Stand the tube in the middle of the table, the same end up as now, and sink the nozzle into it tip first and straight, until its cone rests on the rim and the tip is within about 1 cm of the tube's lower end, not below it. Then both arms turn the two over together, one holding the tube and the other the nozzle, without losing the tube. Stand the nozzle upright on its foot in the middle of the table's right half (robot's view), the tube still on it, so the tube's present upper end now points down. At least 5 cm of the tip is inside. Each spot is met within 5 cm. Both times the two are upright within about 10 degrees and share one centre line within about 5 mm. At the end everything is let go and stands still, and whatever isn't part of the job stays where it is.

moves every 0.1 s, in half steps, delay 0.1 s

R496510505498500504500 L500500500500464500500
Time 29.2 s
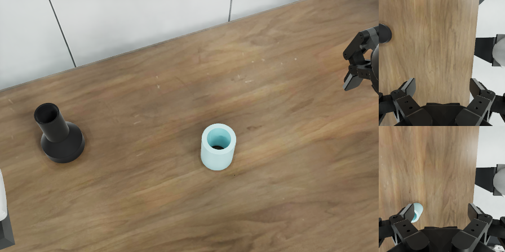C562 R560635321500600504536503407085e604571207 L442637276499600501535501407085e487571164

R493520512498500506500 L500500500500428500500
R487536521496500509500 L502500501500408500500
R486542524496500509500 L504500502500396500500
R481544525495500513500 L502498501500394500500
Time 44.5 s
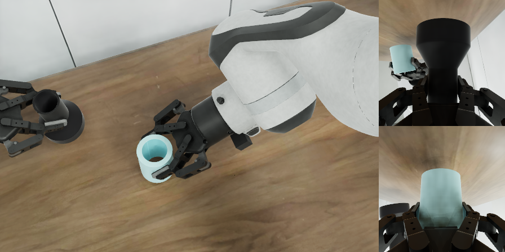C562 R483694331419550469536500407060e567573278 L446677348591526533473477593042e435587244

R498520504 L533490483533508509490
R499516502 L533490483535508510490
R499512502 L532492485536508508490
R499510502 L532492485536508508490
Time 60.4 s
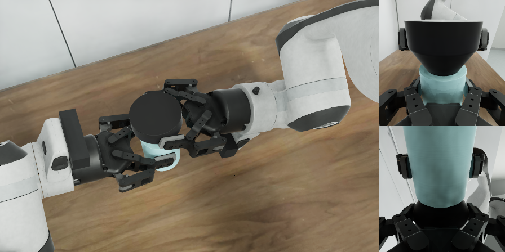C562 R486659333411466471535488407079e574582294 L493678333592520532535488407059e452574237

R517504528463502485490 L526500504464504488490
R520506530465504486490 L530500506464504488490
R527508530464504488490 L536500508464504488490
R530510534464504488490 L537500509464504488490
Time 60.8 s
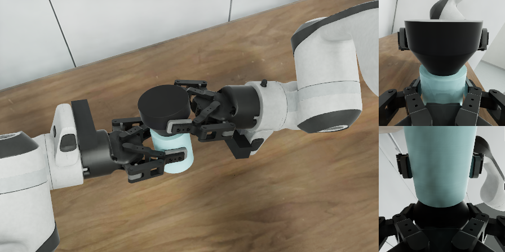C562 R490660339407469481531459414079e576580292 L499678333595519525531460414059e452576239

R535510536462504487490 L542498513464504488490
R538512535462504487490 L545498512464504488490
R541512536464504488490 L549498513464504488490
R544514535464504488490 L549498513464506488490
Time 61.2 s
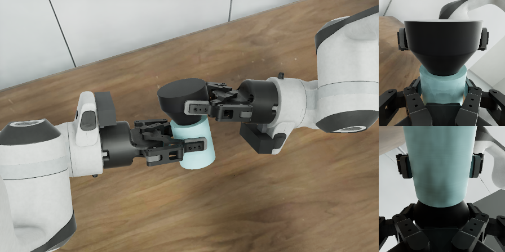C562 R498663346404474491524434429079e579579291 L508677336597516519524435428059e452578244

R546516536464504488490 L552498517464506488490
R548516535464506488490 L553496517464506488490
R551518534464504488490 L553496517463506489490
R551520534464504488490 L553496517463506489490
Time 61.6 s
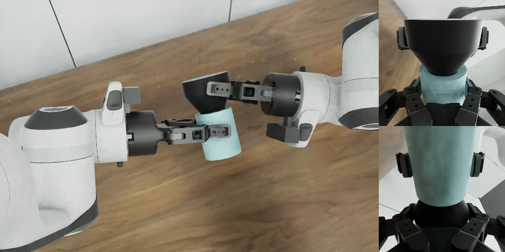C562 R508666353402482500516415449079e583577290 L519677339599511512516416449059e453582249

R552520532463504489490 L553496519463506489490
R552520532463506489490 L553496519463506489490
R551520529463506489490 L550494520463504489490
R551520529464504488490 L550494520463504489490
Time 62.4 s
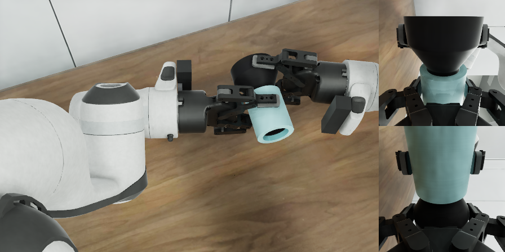C562 R530675364401501513500400503079e588576288 L540674346600499501499400503059e457592260

R543520517463504491490 L541494521462506493490
R543520515463504491490 L539494520462506493490
R540518512463504491490 L537496521463506491490
R539520511463504491490 L535496521463504491490
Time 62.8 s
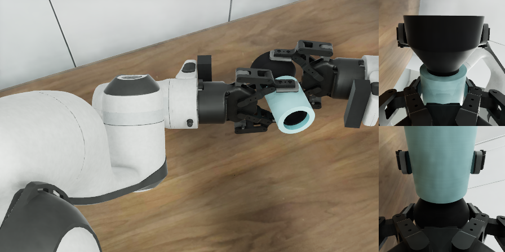C562 R539679368402511514494405531079e590576288 L549673350600494498494405531059e459597264

R535518505464504494490 L531498519464504494490
R533516505463504496490 L531496519463504496490
R531516504461504495490 L527498519461504495490
R527518502462502493490 L525500519462504493490
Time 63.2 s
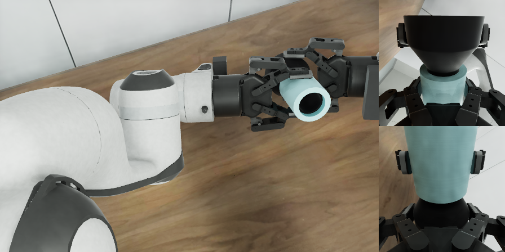C562 R546683369403520514492418557079e591576288 L555671353599488498491418557059e461601268

R524516499462502493490 L520500519464504494490
R522514498461502495490 L519498516463504496490
R519512495463502496490 L517500516461504495490
R517512494463502496490 L516500515461502495490
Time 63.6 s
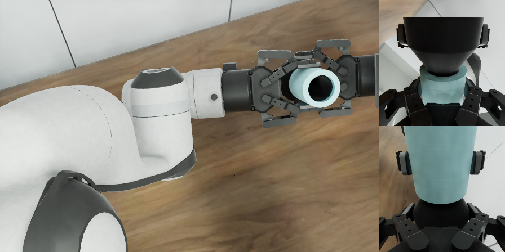C562 R551686368404527509490439579079e592576289 L559670356599483499490439579059e462605270

R513510490461502495490 L512504513463502496490
R511508489461502495490 L510502513462502498490
R509506489463502496490 L507502514462502498490
R507506488465500496490 L506502511465502496490
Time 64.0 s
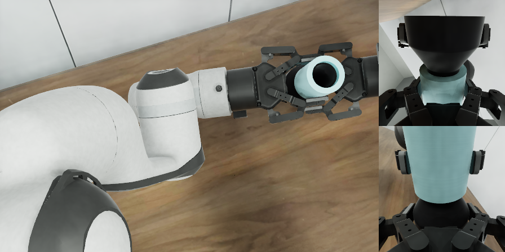C562 R554688365406533502490464593079e592576289 L561669359598480503490464593059e463606271

R503504493478500500490 L504504506479502498490
R502502496483500500490 L504506506483500500490
R503502493477500499490 L503504508477500499490
R504500491475500498490 L504504506475500498490
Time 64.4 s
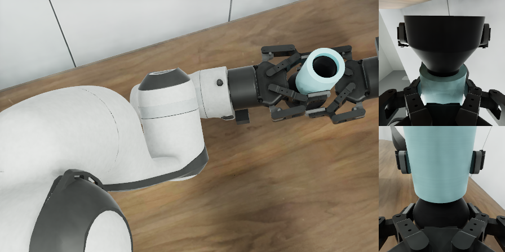C562 R555689363406534497491482598079e592577290 L562669360598479506491483598059e463607271

R501500492477500497490 L502504505477500499490
R499502491482500497490 L501504503483500500490
R499500493486498498490 L499504502487500499490
R499498497491498501490 L502504501492500499525
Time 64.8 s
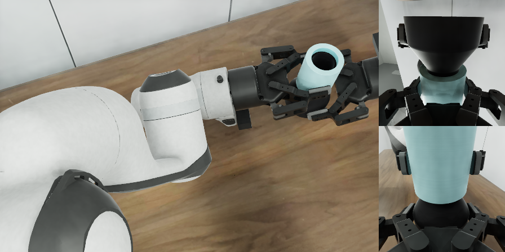C562 R555689361407535492491498600079e592577290 L562669361597479509491498600059e463606271

L502506501497500501525
L503506499499500502525
L503506499499500502519
L503506499499500502510
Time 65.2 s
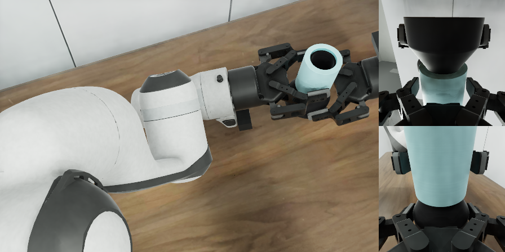C562 R555689361407535490490500599079e592578291 L562669362597478509491500600079e463606271

L501506498
hold
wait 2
R510510502500504500490 L483500500
R520520504500508500490 L467498497
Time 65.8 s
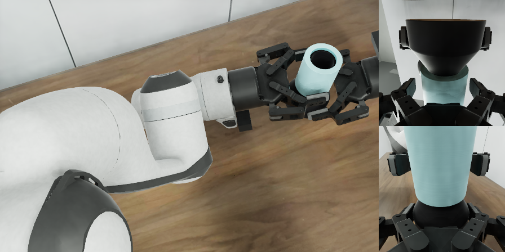C562 R555689361407535490490501599079e592578291 L561669361597479509490500600085e463606271

R528536505502522501490 L452488496
R526542506502532501490 L451484493
R518542503502532501490 L462480493
R512534503502528501490 L470480494
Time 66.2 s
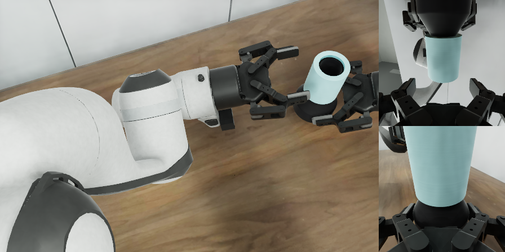C562 R561697362406534506506501600079e594579292 L552667361597479510490500600085e459603269

R507528505501522498490 L476482495
R504528502501518498490 L478482495
R499522502500512500490 L480484496
R501520503502510501490 L484484498
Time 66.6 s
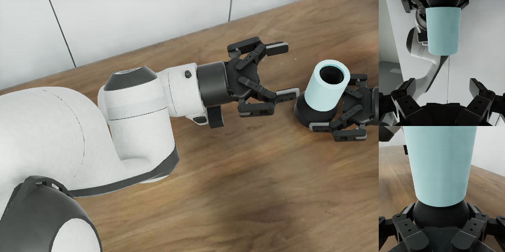C562 R563703363408535519521501598079e594579293 L547663360597479510490500600085e458600266

R502516501 L488486497
R500512500 L491488496
R499506502 L494492498
R499506502 L494492500
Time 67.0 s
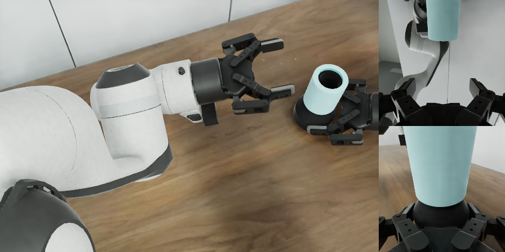C562 R563705363409534522524500597079e594580294 L545661360597479509490500600085e457598265

R502508501 L492492499
R500510500 L492490499
R499510502 L493492497
R499506502500502500514 L494494498
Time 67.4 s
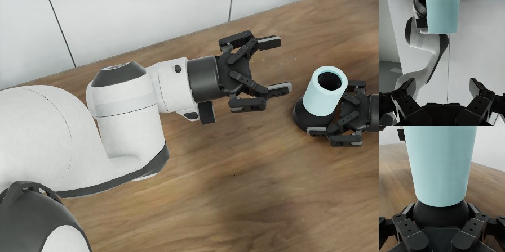C562 R563707363409534522524500597079e594581295 L544659360597479510490500600085e456597264

R501504503500502500506 L496494498
R502502501500502500506 L496496498
hold
hold
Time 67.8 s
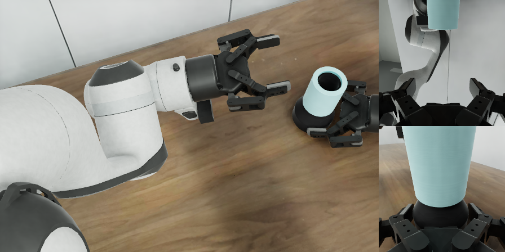C562 R563707363409534523524500597085e594582296 L543658360597479509490500600085e456597264

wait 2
R510496497
R517492494
R535476488
R545464486
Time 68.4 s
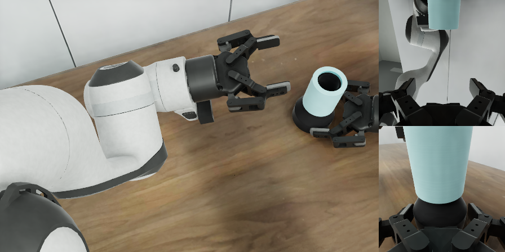C562 R565707363409534524525500597085e595581295 L543658360597479509491500600085e456596263

R545446486
R538440485
R522442487
R516450492
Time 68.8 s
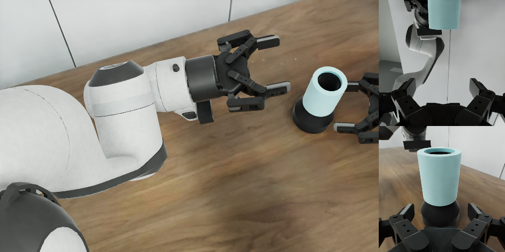C562 R574696361409534524525500597085e598576288 L543658360597479509491500600085e456596263

R507474494
R502492496
R498504495
R499502497
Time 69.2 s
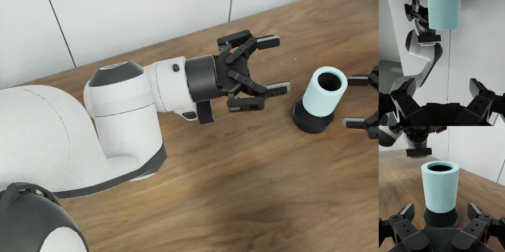C562 R575691360409534524525500597085e598573283 L543658360597479509491500600085e456596263

hold
hold
hold
hold
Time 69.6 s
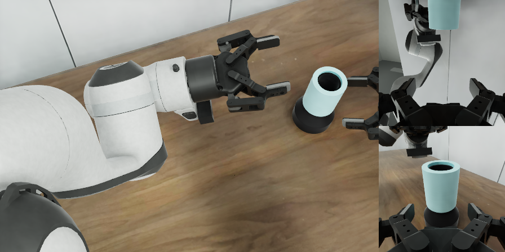C562 R575692360409534523525500597085e598573283 L543658360597479509491500600085e456597263

hold
hold
hold
hold
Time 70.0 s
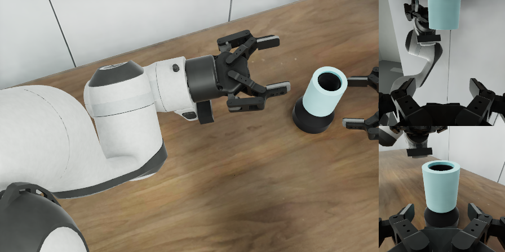C562 R575691360409534523525500597085e598573283 L543658360597479509491500600085e456597263

hold
hold
hold
hold
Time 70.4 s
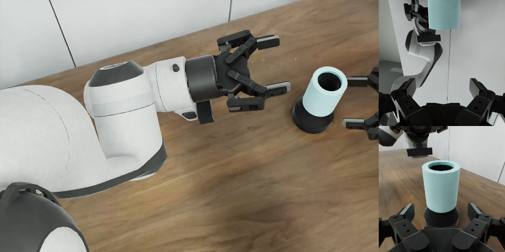C562 R575691360409534523525500597085e598573283 L543658360597479509491500600085e456597264

done
